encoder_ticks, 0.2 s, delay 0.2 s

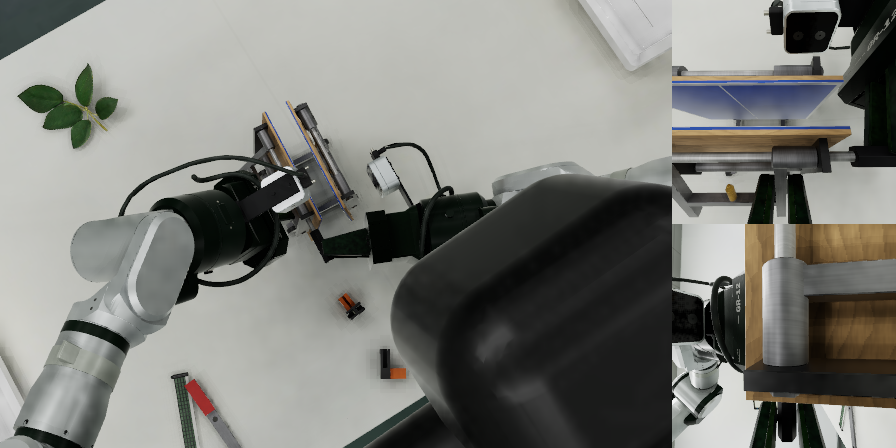R joints -31 -37 69 -75 -26 -43 2, 265 12 157, 44 90 0, 1 0 -100, 13. L joints -59 46 -61 -81 -84 -48 -23, 344 42 139, -7 -62 -78, -99 12 0, 8. Camera 156 80 1167, 13 -9 -99, -56 -83 0
1692,1627,2833,1194,1757,1560,2066,13,1371,2569,1357,1129,1096,1500,1791,8

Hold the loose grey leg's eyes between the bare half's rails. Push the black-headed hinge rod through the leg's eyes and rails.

1682,1629,2833,1204,1756,1558,2074,0,1371,2569,1357,1129,1096,1500,1791,0
